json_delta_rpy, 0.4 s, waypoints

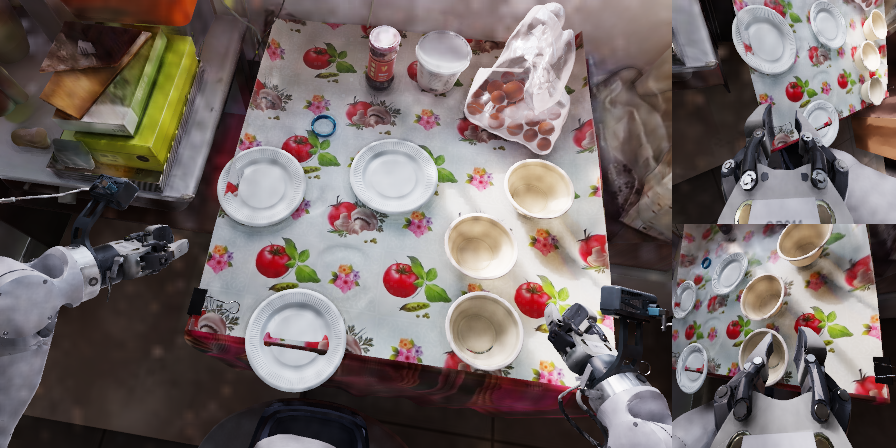R 385 -333 135, 79 22 -57, 4 -95 -32, 28. L 384 284 164, 60 -45 -66, -21 -88 42, 28. Camera 181 -11 845, 38 7 -92, 17 -99 0

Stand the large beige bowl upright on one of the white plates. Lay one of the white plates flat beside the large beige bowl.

{"right": {"position": {"x": -44.2, "y": 11.9, "z": -59.0}, "rotation": {"roll": 8.6, "pitch": 14.5, "yaw": -3.6}, "grip": 0.19}, "left": {"position": {"x": -73.6, "y": -49.1, "z": -64.9}, "rotation": {"roll": -20.2, "pitch": 16.3, "yaw": -1.5}, "grip": 0.19}}
